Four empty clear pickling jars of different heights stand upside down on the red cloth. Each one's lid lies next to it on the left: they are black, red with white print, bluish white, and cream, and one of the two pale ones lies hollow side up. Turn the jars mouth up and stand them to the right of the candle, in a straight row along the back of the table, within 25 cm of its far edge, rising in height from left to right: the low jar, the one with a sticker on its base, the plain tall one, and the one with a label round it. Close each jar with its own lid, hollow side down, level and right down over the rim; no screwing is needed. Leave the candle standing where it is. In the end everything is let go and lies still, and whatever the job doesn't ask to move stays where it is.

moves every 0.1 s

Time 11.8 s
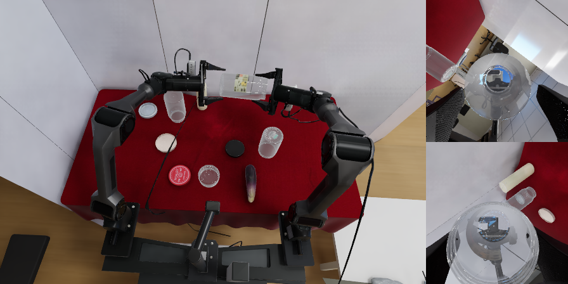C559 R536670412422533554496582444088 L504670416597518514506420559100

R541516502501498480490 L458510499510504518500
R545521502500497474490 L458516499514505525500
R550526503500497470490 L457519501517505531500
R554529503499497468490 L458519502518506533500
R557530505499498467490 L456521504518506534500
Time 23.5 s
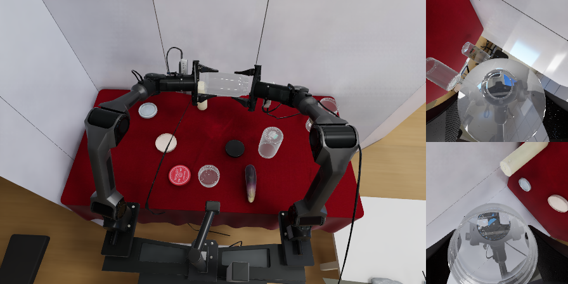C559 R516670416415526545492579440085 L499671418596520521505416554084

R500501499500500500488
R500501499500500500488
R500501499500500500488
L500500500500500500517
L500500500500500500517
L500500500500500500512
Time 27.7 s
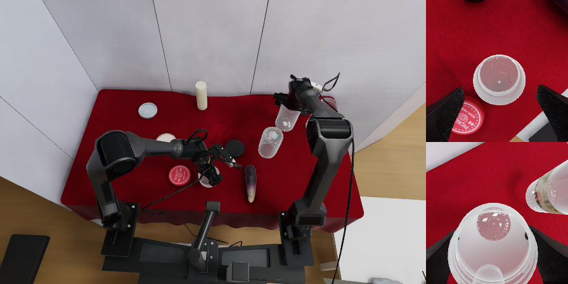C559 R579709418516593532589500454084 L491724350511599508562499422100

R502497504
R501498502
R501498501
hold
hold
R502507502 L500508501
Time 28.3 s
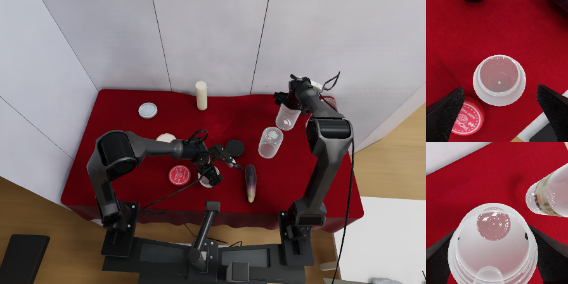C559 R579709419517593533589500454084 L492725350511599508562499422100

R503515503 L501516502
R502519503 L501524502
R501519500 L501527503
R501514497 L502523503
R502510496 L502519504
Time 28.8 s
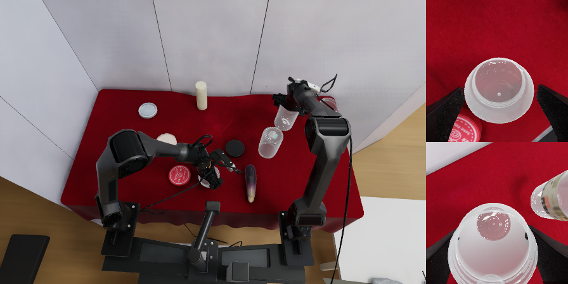C559 R579713421517592535589501455084 L492734350511599508562500421100

R502506495 L501510503
R502505495 L500504503
R501505495 L499501503
R501505495 L499500503
R501504496 L499500502
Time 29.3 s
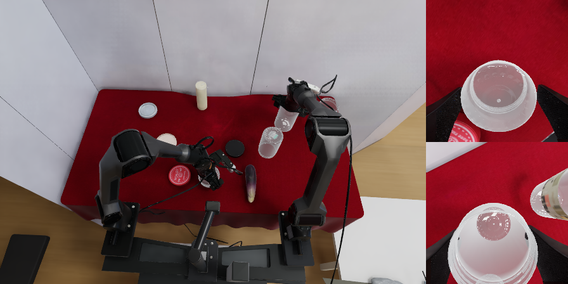C559 R579714420517593534589501454084 L493736350511599508562499421100

R501503498 L499500502
L499500502
hold
R500501499500500500516 L499500501500499500474
R500501499500500500516 L500500500500499500474
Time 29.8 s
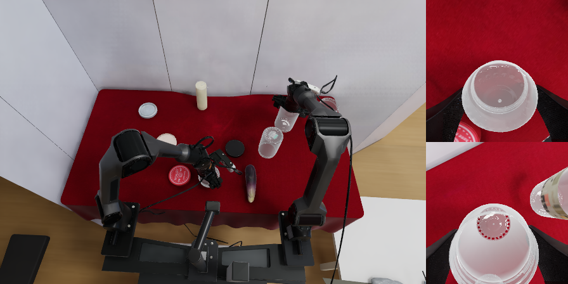C559 R580715420517593534589501454087 L492736350511599508562499422088

R500501499499500500512 L500500500500500500485
L500500500500500500489
L500500500500500500489
L500500500500500500489
hold
R499489498 L500492500
R497478497 L500483500
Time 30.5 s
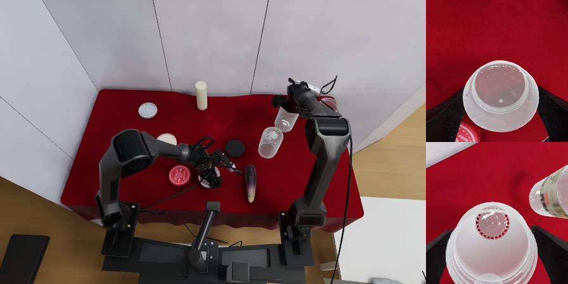C559 R580714419517593532589500454099 L492735350511599508562499422086

R495461493500500501500 L501472505497495495490
R494446491 L505462511495491489490
R488448490501502514500 L508451519492486483490
R481457489501505525500 L512444525491484479490
R469465487500507534500 L513438529490483476490
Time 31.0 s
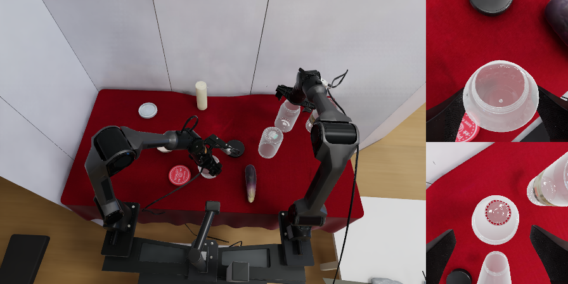C559 R578699416508594532587509451099 L493723356523597503572485432086

R464467486500508538500 L514436530490483474490
R456464486500508539500 L514435531489484473490
R452462486501507539500 L514435533489485472490
R448462485499507540500 L514435535489486471490
R446464484497506540500 L514434536490487470490
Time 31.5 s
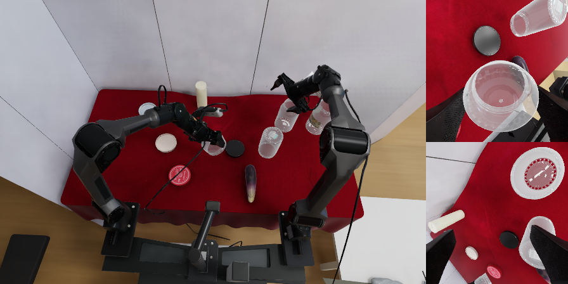C559 R562686412464586536563550441099 L497701370554584498576450457086

R443465484496505540500 L514435538491488469490
R440464484495504540500 L513436540491489468490
R440463486494503540500 L512440542491490467490
R440463486494502540500 L511444543491491467490
R439463487493501539500 L510447543492491467490
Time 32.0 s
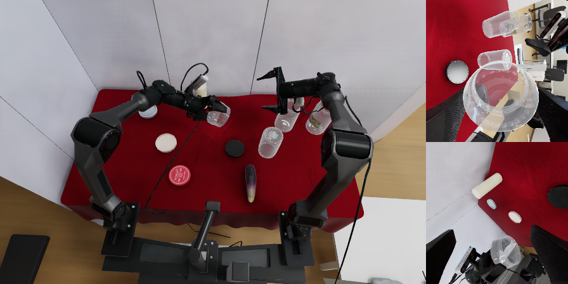C559 R538672408425555537518571432099 L502679391585552503552416483086

R438463488493500539500 L509449544492491468490
R444467490493499534500 L508454539493492471490
R451473492494499530500 L507458533494493474490
R461484495496499520500 L506464524496495480490
R467492498498499512500 L505469518497496483490
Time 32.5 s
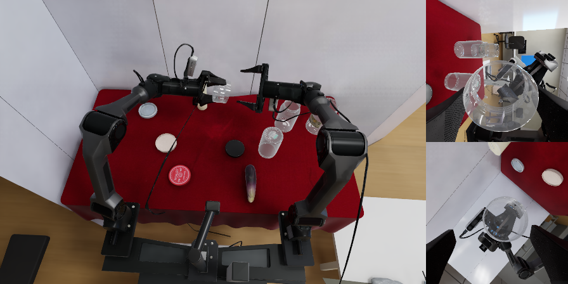C559 R518662407409524535490568427099 L504667407596525513525403500086

R479497499499499506500 L504476509499498489490
R489499500 L503481502501500492490
R495500500 L502484498502502495490
R497500500 L502486498502502496490
R497500499 L502486497502502496490
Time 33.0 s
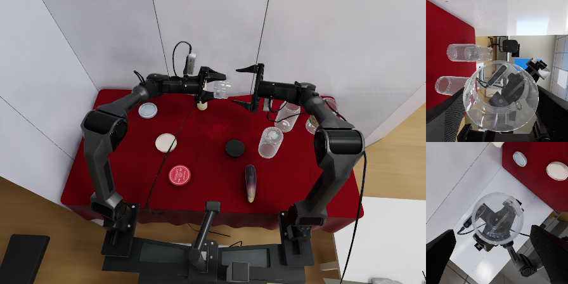C559 R515662407408521534488567427099 L504665409597520514520402503086

R497500499 L502487497502502496490
R497500499 L502488498502502497490
R498500499 L501491499502501498490
L500495499
hold
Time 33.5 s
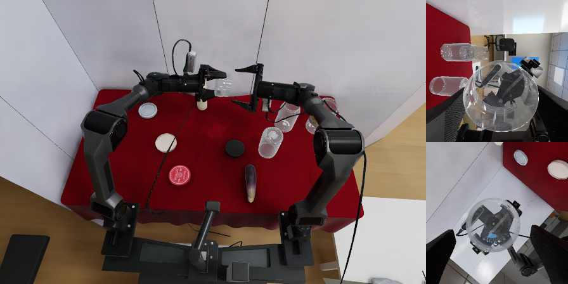C559 R514662407408520534488567427099 L505662408598517513517401501086

hold
hold
hold
R492501502
R484502504500501499500
R476502505
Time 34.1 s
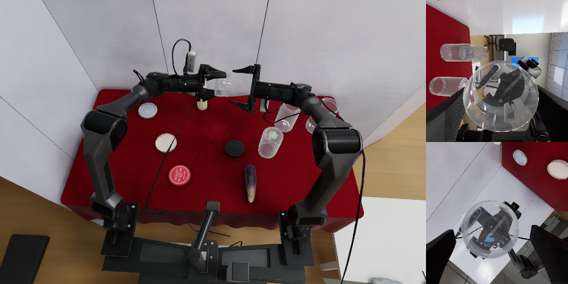C559 R511663407408521534488567426099 L505662408598517513517401501086

R473499506
R477497506
R481495506
R489495504
R495495503
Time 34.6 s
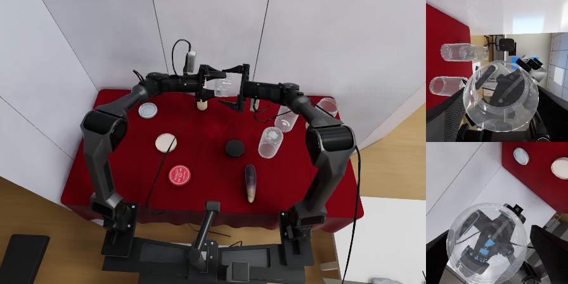C559 R503664408409522535488567427099 L505662408598517513517401501086

R499495503
R500495503
R500495503
R500496502
R500498501
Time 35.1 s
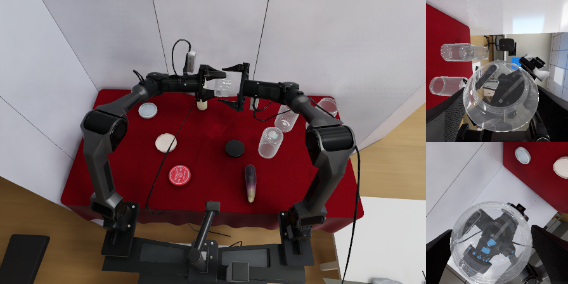C559 R503663409409521535488567427099 L505662408598517513517401501086

hold
hold
hold
R500500500500500500474
R500500500500500500474
R500500500500500500485
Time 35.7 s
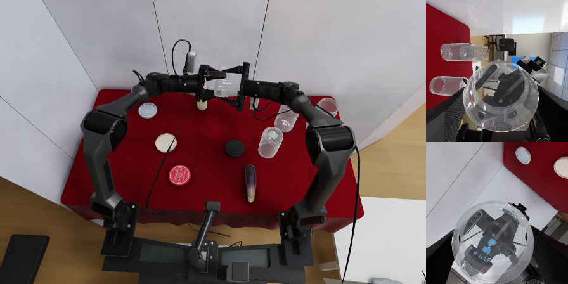C559 R503662409409521535487567427086 L505662408598517513517401501086

R500501500500500500488
R500500500500500500488
R500500500500500500488
L501500500500500500516
L501500501500500500516
L500500501500500500511
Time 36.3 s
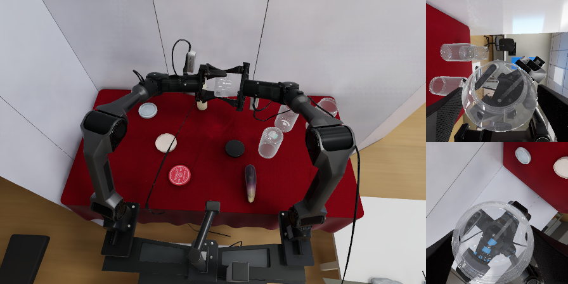C559 R503663409409521535488567427086 L505662408598517513517401501099

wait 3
R509501501 L491499500
R517503503501500499490 L482498499
R516506502502498492490 L469502500499498506500
R512508500504496485490 L458509502498496511500
R506514500506495477490 L449522507497493520500
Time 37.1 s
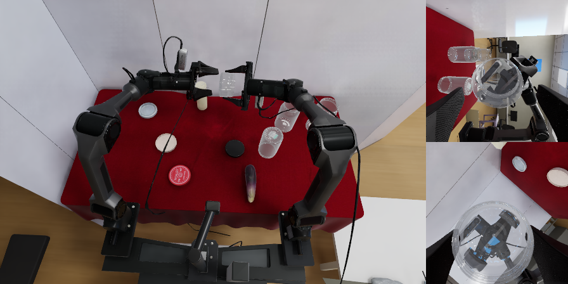C559 R507664410411529534495569428086 L495661409596522516522403501100

R505520503507495472490 L443532511495490525500
R504528506508495469490 L438540515495488529500
R503533508508495467490 L435543519495487531500
R503539509508495467490 L434544520495486531500
R503542510508495466490 L433542521496486531500
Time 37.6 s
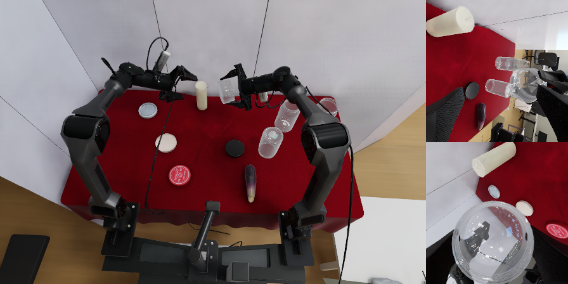C559 R507676411427561530532570435086 L471675415578557526557418511100

R503544512509496466490 L433541522496485531500
R503544514509496467490 L433541523497485531500
R503545515510495467490 L433544524497485531500
R503545515510495467490 L433548524497486530500
R503546515511495468490 L434551524496486530500
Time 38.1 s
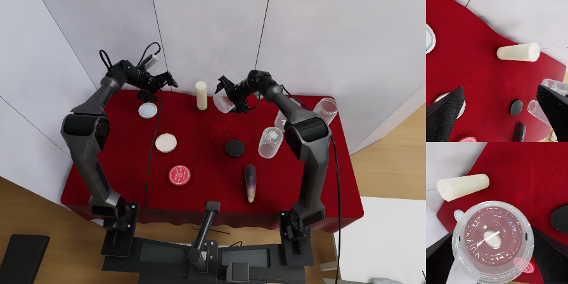C559 R507693414454584530562554444086 L449689422546582533580445523100

R503547516511494468490 L435551523497486529500
R503548516512494469490 L438553524497486528500
R503549516512493469490 L442554524498487528500
R503548515513493470490 L448557523498488526500
R503547515512492471490 L453558522498490525500
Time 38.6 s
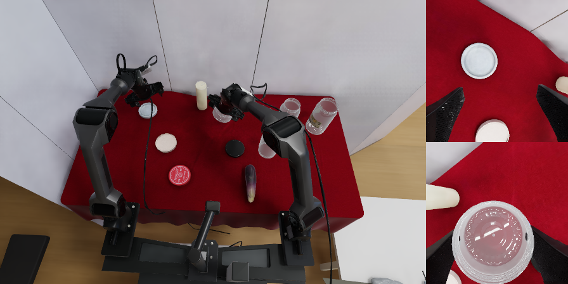C559 R507717418494593537587523457086 L424713431502595532590484541100

R503540513511493475490 L466555519499492520500
R503534511510493478490 L477550517500494516500
R504524508508495483490 L486539514502496510500
R504517507507496486490 L491530512502498506500
R504507506505498492490 L495517509503500503500
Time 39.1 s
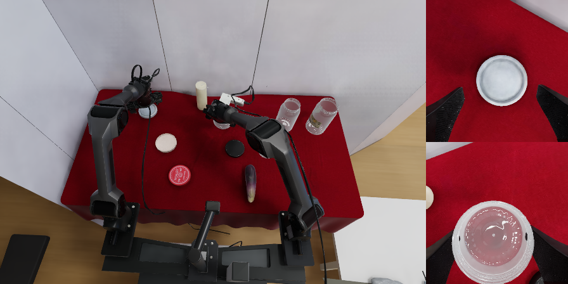C559 R508731420514588546594503466086 L416730435484594529588500548100

R504500505503499495490 L498508507
R503497504502500497490 L499503505
R503496503 L499503504
R503497503 L499504503
R503498502 L499503503
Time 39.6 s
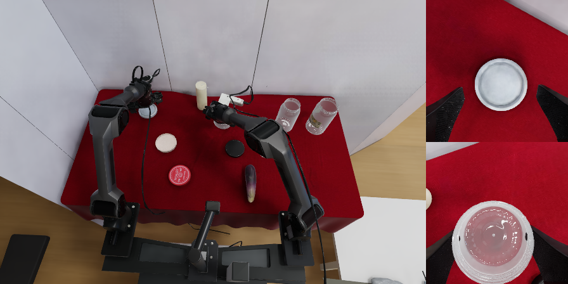C559 R508731421516587547594501466086 L416731436483593531588500547100

R503498502 L499503502
R501499501 L499503500
L500502500
L500502499
L500502498
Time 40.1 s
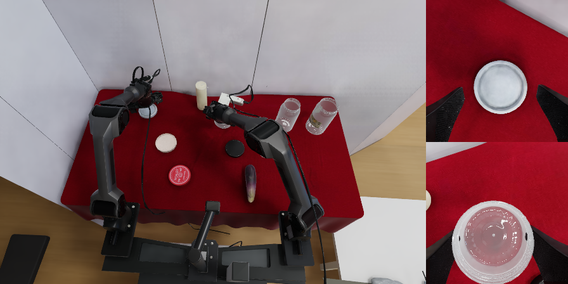C559 R508730421517586547594500466086 L416732437483593532588500547100

hold
hold
hold
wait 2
R501507501 L500504501
R502515502 L500507502
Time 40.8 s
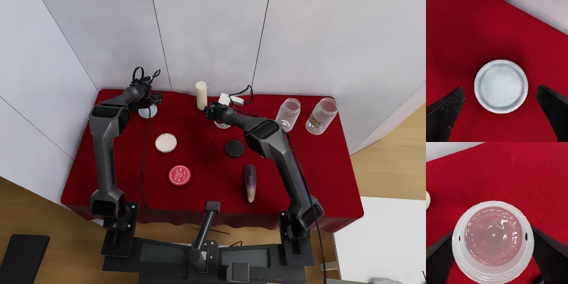C559 R509731421517586547594500466086 L416732437483593532588500547100

R502518502 L499512503
R501518502 L498515503
R501512502 L498514504
R501507501 L497512505
R502503501 L497509505
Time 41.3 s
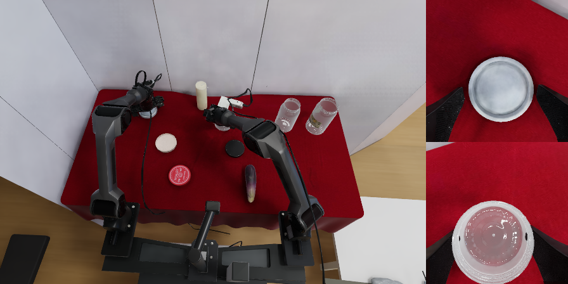C559 R509736421518586547594499466086 L416739437483594531589501546100

R502503501 L496506505
R502503501 L496502505
R502503501 L497499505
R502503500 L497498504
R502503499 L497498504
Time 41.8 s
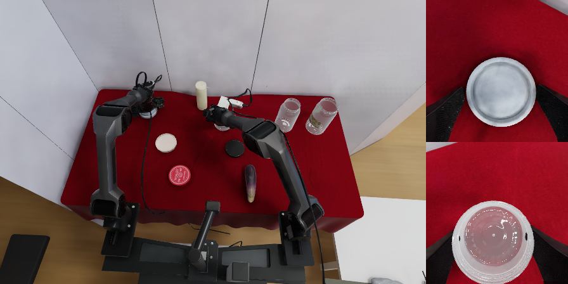C559 R508736422517586548594500467086 L416740437483593531589501546100

R502503499 L497499504
R502502499 L497498504
R502502499 L498498503
R502502499 L498499502
R502502499
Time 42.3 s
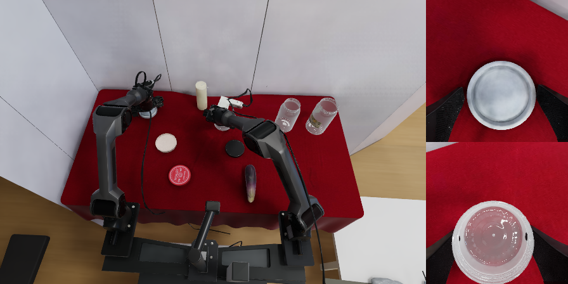C559 R508736422516586548594501467086 L415740438483593532588500547100

R502502499
R501502499
R501502499
R501501499
R501501499
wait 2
R500501499500500500515 L500500500499500499476
R500501499500500501515 L500500500499500499476
R500501500500500501511 L500500499499500500487
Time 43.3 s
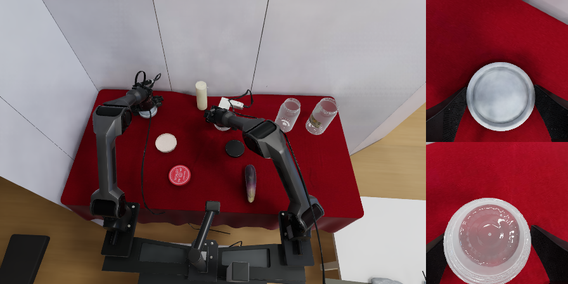C559 R509737421517587547594499467098 L415740439483593533588500547088

R498497502 L501501497499500500489
R495495503 L501501497499499500489
R496495502 L501501497499500500489
R497495502 L501501498
R496486499 L501499498
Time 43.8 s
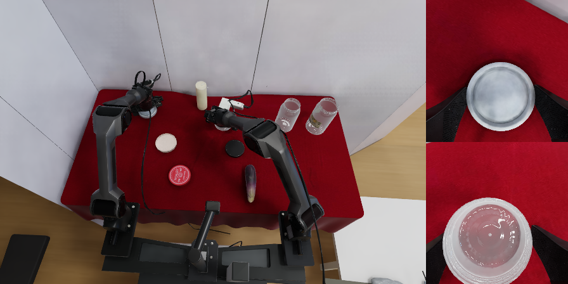C559 R509737421517587547594500466099 L415740439483593532588500547088

R495477496 L500496498
R493464487500498499500 L500494499
R490456477499495498500 L501491499
R480458456495487495500 L501488500
R473464440492481492500 L501485501
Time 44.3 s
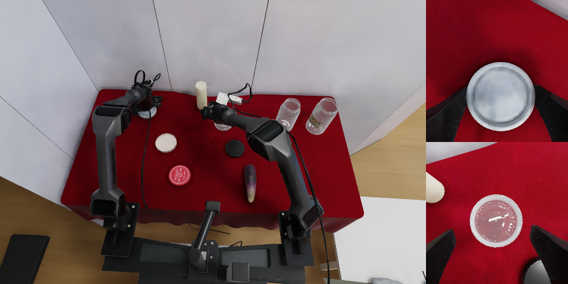C559 R506724417514586549596501470099 L415739438483594531588501547088

R466474429490475491500 L501483501500500499490
R464480425489471491500 L500481500
R463487425489469492500 L500479499500500498490
R463492426489468493500 L500478498500500498490
R462498428489466494500 L499480496499500498490
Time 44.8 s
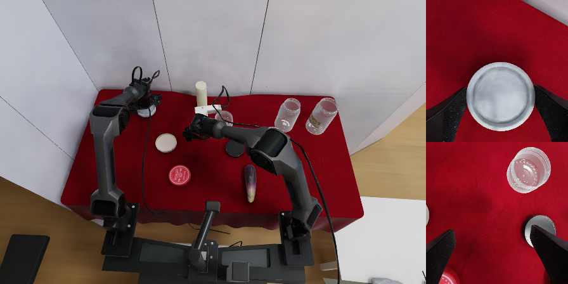C559 R488715389504591540599491510099 L415734436484595528588501547088

R462503430489465495500 L498481495498500498490
R462509433490464496500 L497482495
R462513435490464497500 L496483495499501499490
R463519440490464499500 L496484496
R463525445490464500500 L495486496499501499490
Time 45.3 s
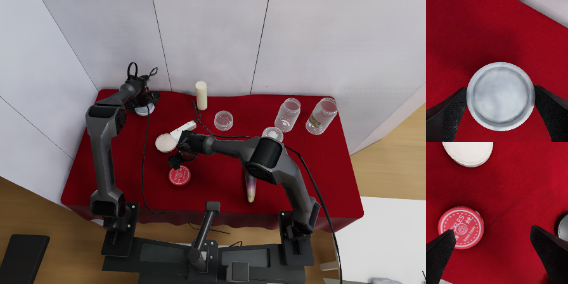C559 R472718364491596526583492556099 L415729434486596526589500546088

R469530456491468500500 L495489495
R474530464492472500500 L496491495
R482526480495482501500 L496491497
R487523492497489501500 L497492497500500499490
R492514497499495501500 L497494498
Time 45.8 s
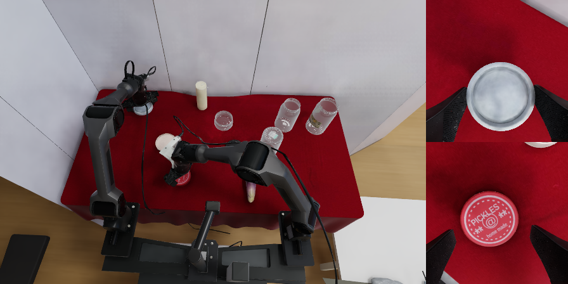C559 R463730352486598512560499580099 L414726432487596524589500546088

R494507499 L498495498
R495501499 L498496499
R496500499 L498496500
R496500499 L499496500
R497500499 L498496500
R497500500 L499497500
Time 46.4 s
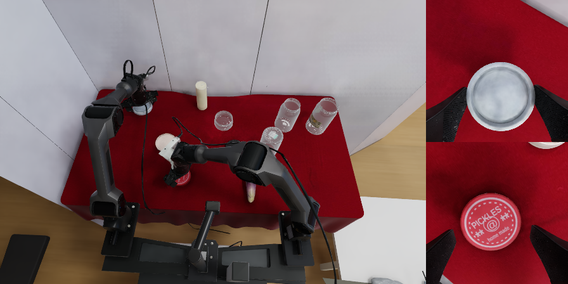C559 R462732352485598512559499581099 L413725432488596524589500546088

L499498500
hold
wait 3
R498504499
R497509499
R497514500
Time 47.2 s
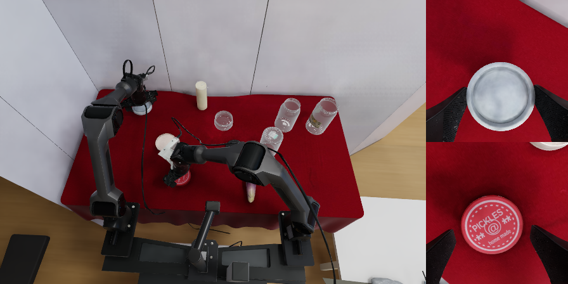C559 R461733352485598511558500581099 L413725432488596524589500546088

R498516501
R498516501
R498514502
R499512502
R499509502
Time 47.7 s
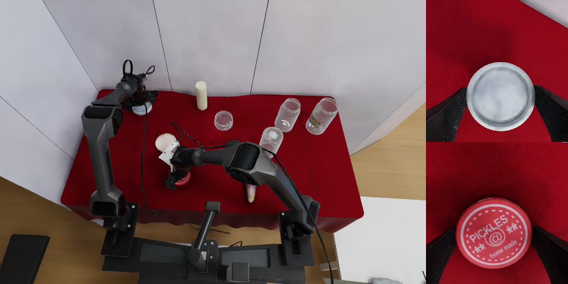C559 R461739352485598511558500581099 L413725432488596524589500546088

R499505501
R500502501
hold
hold
hold
R500500501501501501480
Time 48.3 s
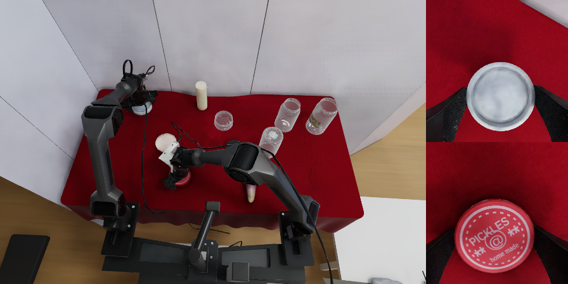C559 R460740352484598511558500581099 L413725432488596524589500546088

R500500501501501501480
R501500501500500500488
R503501500500500499489
R503501499500500499489
R504491499
R505481500
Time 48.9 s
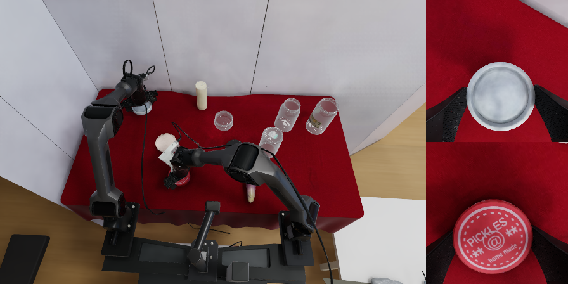C559 R460740352483598512559500581091 L413725432488596524589500546088

R517467505499502498490
R529458510498505498490
R546453521498508497490
R556452528497510497490
R563458538498511499490
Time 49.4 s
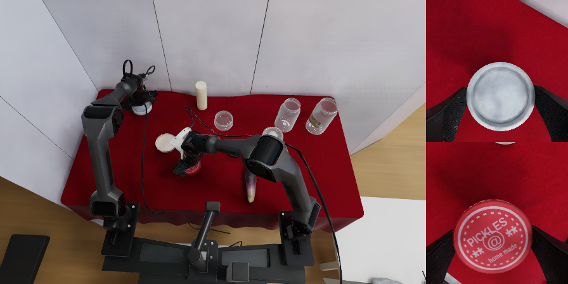C559 R472724358486598512565499576091 L413725432488596524589500546088

R565463543499511500490
R563475550502511502490
R561483555504511503490
R556496561506511506490
R551503566508510508490
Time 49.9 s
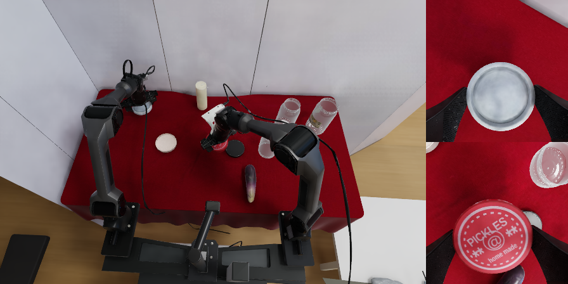C559 R501715382486597519578499563091 L413725432488596524589500546088

R542513569511509509490
R536520570512508510490
R523527562511506509490
R513530553509504507490
R498524538506501505490
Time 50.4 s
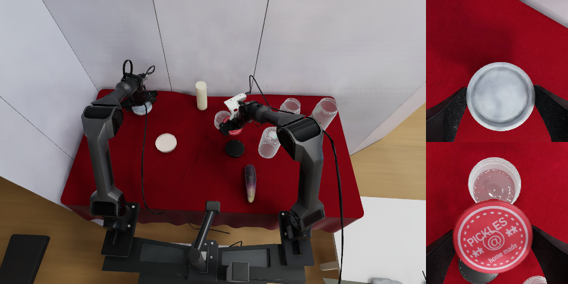C559 R516723405480592533584499554091 L413725432488596524589500546088

R487516529504500504490
R486505518503499503490
R490500511
R494497506
R495497505
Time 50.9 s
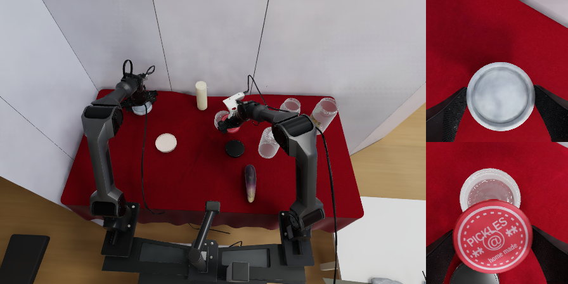C559 R514728411478591535584500554091 L413725432488596524589500546088

R495497505
R495497505
R496497504
R497498502
hold
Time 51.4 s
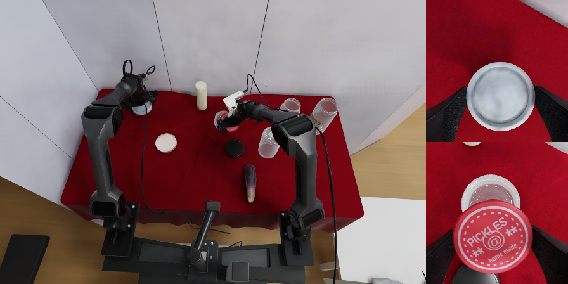C559 R513727412477590536584500554091 L413725432488596524589500546088

hold
hold
R495501506
R490502512501500501490
R487501516
R487501515
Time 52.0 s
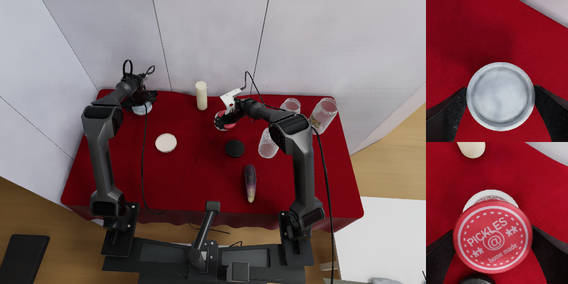C559 R511728417476589538584500554091 L413725432488596524589500546088

R488501514
R490501512
R494502508496501497490
R496504504493501496490
R499505500492501494490
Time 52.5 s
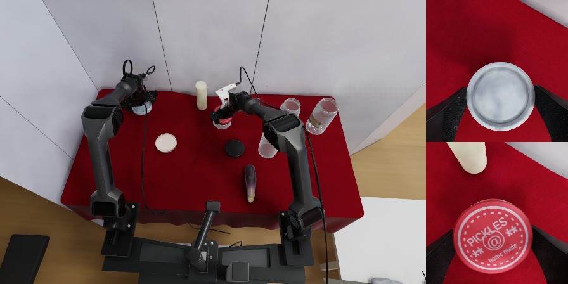C559 R506728423476590536584501554091 L413725432488596524589500546088

R501505498491500493490
R503506497491500493490
R503506497491500493490
R503505497491501493490
R503505497491501493490
